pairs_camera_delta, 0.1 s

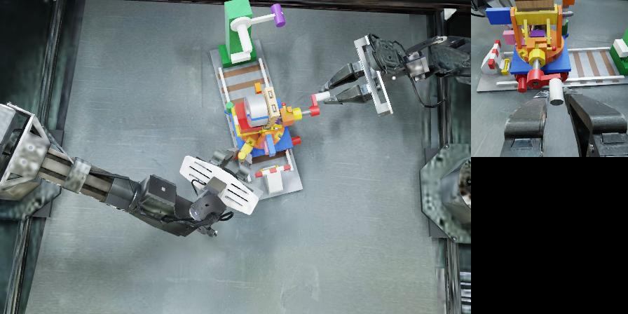R 178 -121 902, -90 30 31, -23 -94 24, 14. L 12 -3 891, 38 -44 81, 86 50 -13, 15. Camera 948, 1 -25 -97

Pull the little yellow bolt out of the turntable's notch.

R: position x=+1 y=+6 z=+17 rotation rx=+0.1 ry=+0.2 rz=+0.1 grip=-5 | L: position x=+0 y=+0 z=+0 rotation rx=+0.0 ry=+0.0 rz=+0.1 grip=-1
